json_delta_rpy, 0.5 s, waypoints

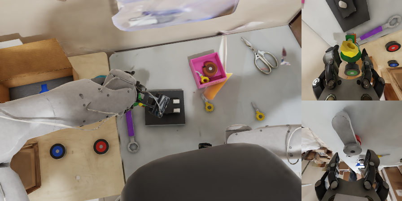R 199 -267 49, -5 -21 -98, 98 -18 -1, 78. L 424 57 143, 16 -15 -98, -82 53 -22, 61. Camera 183 36 1088, 23 -4 -97, -16 -99 0

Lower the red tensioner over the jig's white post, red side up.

{"right": {"position": {"x": 1.0, "y": 1.1, "z": -11.7}, "rotation": {"roll": 0.0, "pitch": -0.1, "yaw": 0.0}, "grip": 0.62}, "left": {"position": {"x": 12.4, "y": 66.8, "z": 13.7}, "rotation": {"roll": 3.6, "pitch": -5.2, "yaw": -12.1}, "grip": 0.17}}
